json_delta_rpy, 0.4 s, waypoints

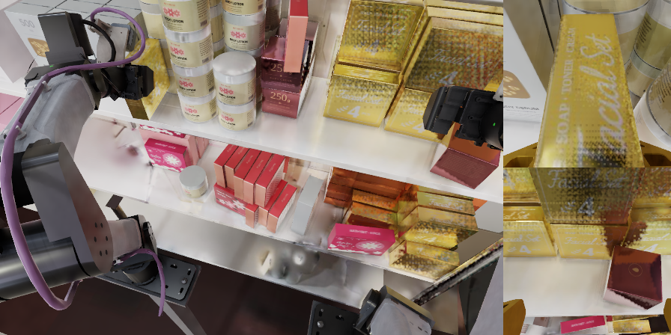R 275 -269 204, 85 -2 -53, -2 -100 1, 93. L 314 347 122, 86 8 -50, 9 -100 -1, 42. Camera -140 -46 498, 59 18 -78, 29 -96 0

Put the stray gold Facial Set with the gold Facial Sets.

{"right": {"position": {"x": 0.0, "y": 0.0, "z": 0.1}}, "left": {"position": {"x": -89.1, "y": -42.4, "z": 30.1}, "rotation": {"roll": -0.3, "pitch": 2.1, "yaw": -4.9}, "grip": 0.23}}
